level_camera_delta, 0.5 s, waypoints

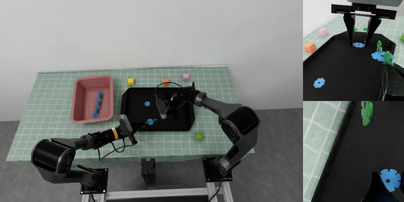R 62 830 409, -35 93 9, -33 -21 92, 31. L -53 789 315, 85 30 44, 43 12 -90, 1. Camera 932, -1 87 49, 100 1 0

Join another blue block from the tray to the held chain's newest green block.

R500482474496485499493 L506502511502498502499
